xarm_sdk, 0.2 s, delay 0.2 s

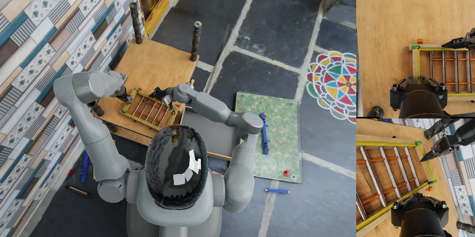R 534 205 391, 25 68 -69, 51 51 69, 0. L 474 322 391, 11 -4 -99, -33 -94 0, 20. Camera -41 0 1533, 36 2 -93, 9 -100 2
right.set_servo_cartesian([534.1, 205.3, 390.7, 134.7, -12.6, 147.9])
right.set_gripper_position(0)
left.set_servo_cartesian([474.1, 322.0, 390.7, 179.9, -6.9, -19.4])
left.set_gripper_position(175)

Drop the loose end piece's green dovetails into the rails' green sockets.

right.set_servo_cartesian([535.0, 203.2, 388.5, 135.0, -12.6, 147.6])
left.set_servo_cartesian([473.6, 320.7, 387.3, 180.1, -3.4, -20.0])
left.set_gripper_position(0)
